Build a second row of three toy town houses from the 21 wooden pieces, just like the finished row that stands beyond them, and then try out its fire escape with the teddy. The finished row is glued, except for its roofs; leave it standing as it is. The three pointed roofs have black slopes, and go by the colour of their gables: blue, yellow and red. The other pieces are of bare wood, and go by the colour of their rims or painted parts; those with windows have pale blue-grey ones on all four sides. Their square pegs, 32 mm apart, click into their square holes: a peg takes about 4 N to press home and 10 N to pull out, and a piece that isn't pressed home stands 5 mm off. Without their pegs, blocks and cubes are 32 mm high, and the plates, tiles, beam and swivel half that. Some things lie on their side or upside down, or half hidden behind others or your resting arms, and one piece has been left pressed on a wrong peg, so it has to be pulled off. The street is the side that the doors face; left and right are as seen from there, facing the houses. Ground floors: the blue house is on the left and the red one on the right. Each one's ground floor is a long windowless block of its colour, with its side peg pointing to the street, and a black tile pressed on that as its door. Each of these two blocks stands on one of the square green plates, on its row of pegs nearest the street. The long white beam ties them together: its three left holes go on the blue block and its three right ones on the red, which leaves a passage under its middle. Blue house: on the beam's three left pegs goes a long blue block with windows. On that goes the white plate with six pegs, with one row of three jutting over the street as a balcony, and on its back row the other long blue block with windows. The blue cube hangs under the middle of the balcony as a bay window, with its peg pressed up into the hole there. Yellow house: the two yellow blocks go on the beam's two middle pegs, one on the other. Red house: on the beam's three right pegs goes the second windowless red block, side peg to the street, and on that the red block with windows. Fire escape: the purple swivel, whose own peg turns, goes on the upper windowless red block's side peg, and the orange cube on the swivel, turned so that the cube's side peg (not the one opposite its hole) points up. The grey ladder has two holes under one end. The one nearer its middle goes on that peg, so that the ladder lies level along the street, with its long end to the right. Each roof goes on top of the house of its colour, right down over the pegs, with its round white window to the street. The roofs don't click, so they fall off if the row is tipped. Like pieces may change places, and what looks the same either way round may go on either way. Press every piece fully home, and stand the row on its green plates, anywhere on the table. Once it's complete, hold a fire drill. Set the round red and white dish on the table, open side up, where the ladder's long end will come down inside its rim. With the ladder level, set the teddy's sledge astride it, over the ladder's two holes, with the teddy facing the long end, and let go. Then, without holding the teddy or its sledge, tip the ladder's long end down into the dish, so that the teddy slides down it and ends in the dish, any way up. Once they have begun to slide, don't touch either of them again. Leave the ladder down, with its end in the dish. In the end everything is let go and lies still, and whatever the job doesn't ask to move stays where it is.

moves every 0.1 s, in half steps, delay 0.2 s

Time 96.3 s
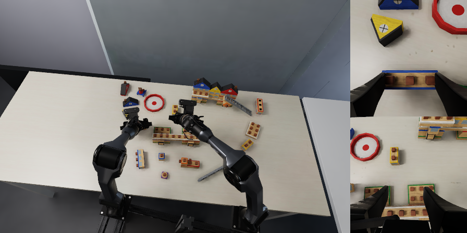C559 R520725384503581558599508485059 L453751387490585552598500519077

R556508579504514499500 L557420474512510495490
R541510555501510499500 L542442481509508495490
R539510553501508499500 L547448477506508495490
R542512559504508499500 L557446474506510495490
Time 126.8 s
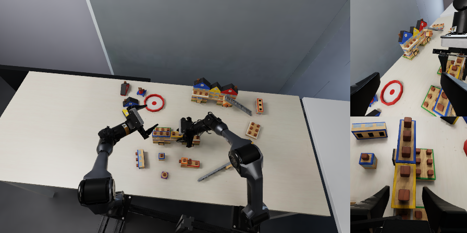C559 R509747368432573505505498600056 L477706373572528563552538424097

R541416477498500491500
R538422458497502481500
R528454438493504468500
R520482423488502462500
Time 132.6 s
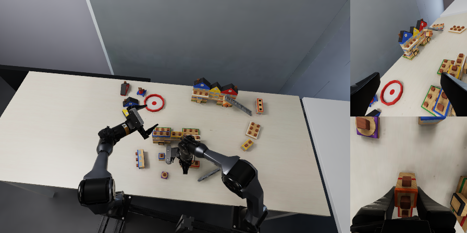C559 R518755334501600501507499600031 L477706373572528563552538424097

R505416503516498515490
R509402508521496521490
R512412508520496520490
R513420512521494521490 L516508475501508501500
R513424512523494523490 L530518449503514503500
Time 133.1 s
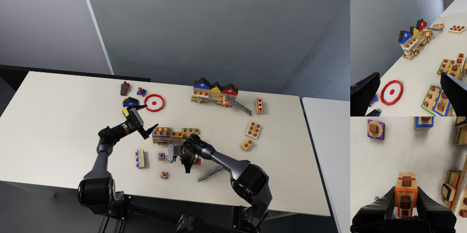C559 R519742334492599509506491599031 L477706373572528563552538424097

R512428513523494523490 L541524434501518504500
R512428513524494521490 L551522425503524503500
R512428513526494523490 L556522424503526503500
R512430513524494521490 L554522425504526502500
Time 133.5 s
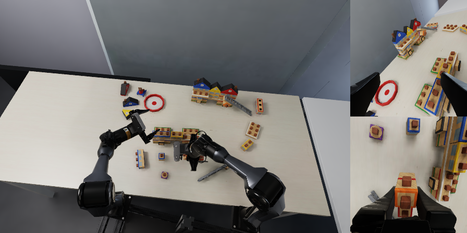C559 R522732336482596520503481598031 L481710366575530558546539420097

R509436513524496518490 L557524426504528502500
R508440512523496517490 L558522427503530503500
R508446512522496516490 L558520430501530501500
R505460509516498512490 L561522433500532500460
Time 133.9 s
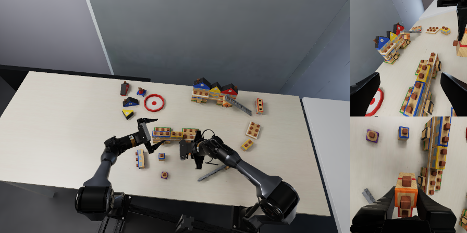C559 R524724338473592529502471596031 L489714356582531549535541415097

R501474507508500509490 L565526435499534501460
R498484504505500506490 L557522444497530500473
R496486504502500506490 L552524456494528500493
R496486504504502504490 L549520465494524500500
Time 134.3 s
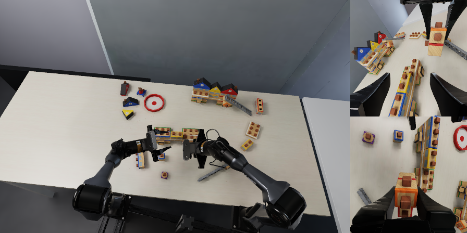C559 R525720338469589534502465594031 L499718347588532534519541411060

R496484504504502504490 L546518470494522500500
R497486503504502504490 L540510478496518498500
R497488503 L531506483499514499500
R497492503 L528504489499512499500
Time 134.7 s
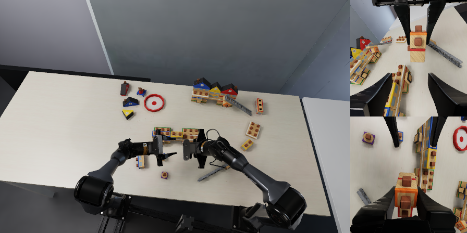C559 R525720338469589534502464593031 L506722341591534521507538408057

R499496501 L525502492499510499500
L523502493497510497500
L523502493497508497500
L523500493499508499500
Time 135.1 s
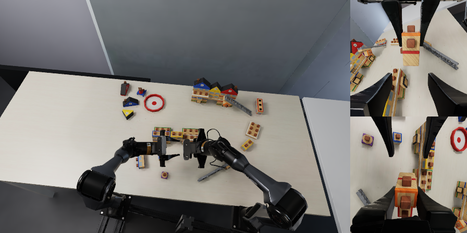C559 R525719339468588535503464593031 L510724340592535515501537407057

L522500494499508499500
L514498495500506497500
L507500496
L504498496
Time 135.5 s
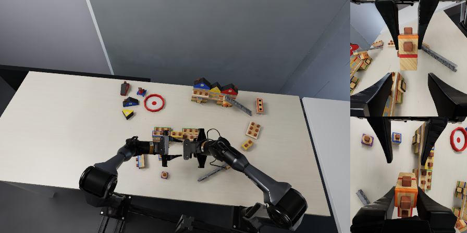C559 R525718339468588535503463593031 L512724340593535512498536407057

L506496495
L504496496
L504496496
L504496496
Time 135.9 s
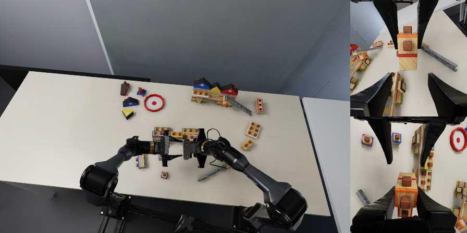C559 R525718339468588536503463593031 L513725340593535511498537407057

L503496497
hold
hold
hold
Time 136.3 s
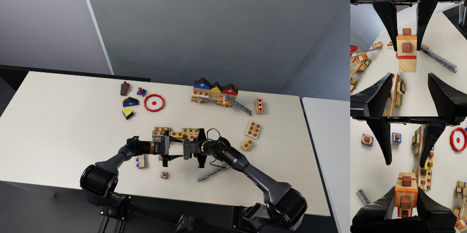C559 R525718339468588536503463593031 L513724339593534511497536407057

hold
L518496503499500499500
L535494504497502497500
L532496506
L529504509497498497500
L525510510
L522510510
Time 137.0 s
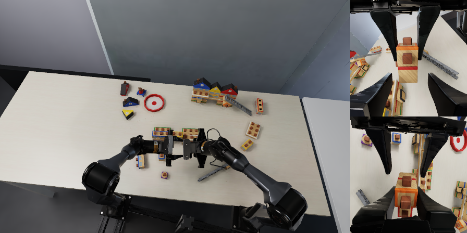C559 R525718339468588536503463593031 L518723339595531508496536407057

L516510510
L515510508
L514510507
L515510508
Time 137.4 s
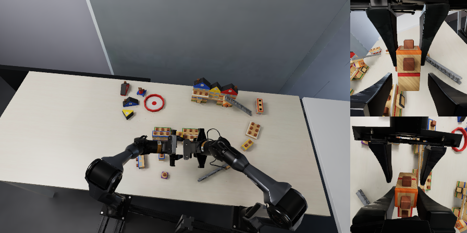C559 R525718339468588536503463593031 L522724339595530508496535406057

L515510508
L509508508
L504508507
L500506506
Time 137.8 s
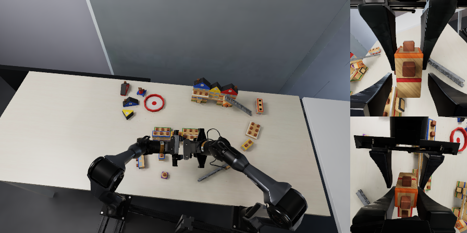C559 R525718339468588536503463593031 L524724340595531508496535406057

L498506504
L497504505
L497504505
L498504504
L500502503
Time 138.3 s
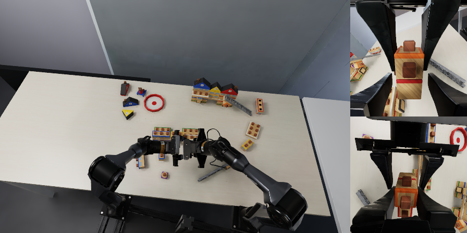C559 R525718339468588536503463593031 L525725340595531508497535407057

L499502501
hold
hold
L500498500500500500464
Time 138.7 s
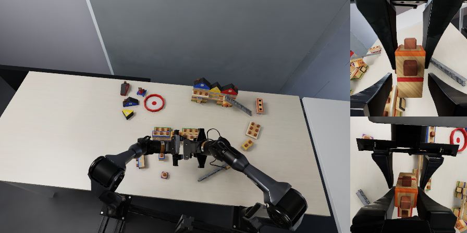C559 R525718339468588536503463593031 L525725340594532509497536407057

L500500500500500500464
L500500500500500500479
L500498500500500500490
L500498500500500500490
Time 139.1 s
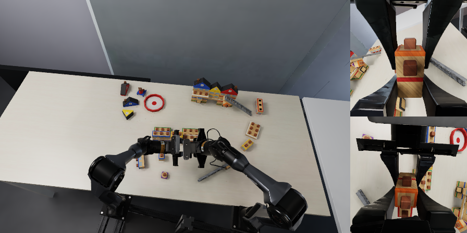C559 R525718339468588536503463593031 L525725340594532509497536407031

L500500500500500500490
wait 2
R499484501504500504490 L488526511498494510490
R497466503508500506490 L479552521496488520490
R498462504509498508490 L476562524494488524490
R498446504512498511490 L464584529492484531490
R496432504515498514490 L451612538489478539490
R494428502516500515490 L445622541489476542490
R494432502515500514490 L445618538489476542490
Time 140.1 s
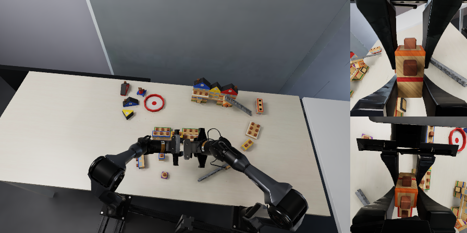C559 R525717339468587536503462593031 L525725341594531509497536407031

R493464504508500509490 L467566514494488524490
R508508488493500495490 L504488489502504496490
R518522478484500488490 L520458480502510485490
R524528470480500486490 L527444473503514479490
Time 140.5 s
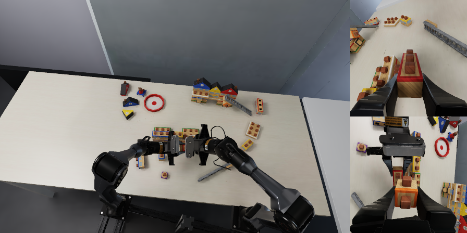C559 R524707340462582543505455589031 L518741347585550518502532405031

R521524476484500488490 L522450480503512482490
R514518485488500492490 L520452480504510483490
R509512492493502495490 L518456481502508485490
R506510495495502497490 L517456480502510485490
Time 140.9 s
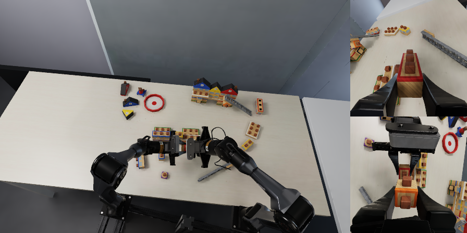C559 R526709337466586538503461592031 L520736345589544515500533406031

R506510498495502497490 L517458483502508485490
R506510498495500497490 L514462485501506486490
R506510498 L512466487502506487490
R504508499 L512466487502506487490
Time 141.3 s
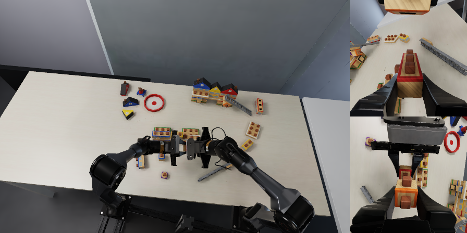C559 R527709336466587537503462592031 L522731343591539512498534406031

R501506499 L512466487502506487490
R500506500 L512466487504506489490
R500506500 L509472489502506490490
L506476492502504493490
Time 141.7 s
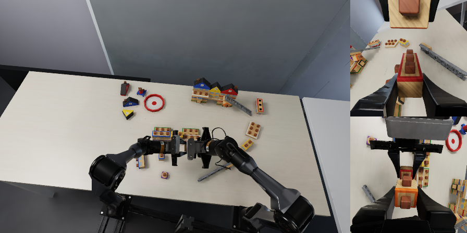C559 R527710336467587536503463593031 L524728341593535511497534406031

L505480493502502493490
L505484493500502494490
L503486495
L503486495
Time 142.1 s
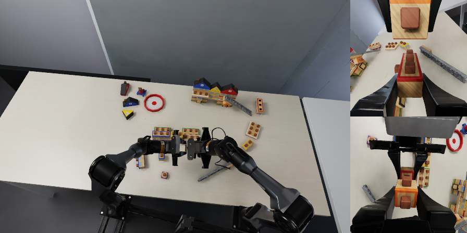C559 R527710336467587536503463593031 L524727341593534510497535406031

L503488495
L502490496
L501494499
hold
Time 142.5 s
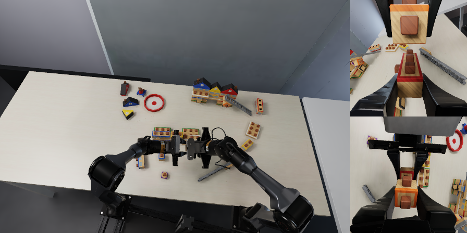C559 R527710336467587536503463593031 L524726341594533509497535407031

hold
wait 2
L493490514517500501490
L487480525531500502490
R518490478500508506490 L482474534542500503490
